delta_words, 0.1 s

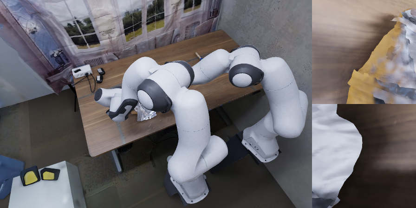R 12 993 617, -38 91 -17, 83 42 37, 0. L -174 940 536, 43 88 20, 80 -48 36, 0. Camera 1017, 0 85 52, 100 0 0

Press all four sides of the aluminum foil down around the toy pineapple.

R left 10 up 4 near 3 tipaway 0 L left 10 up 4 near 4 tipaway 0 open 2
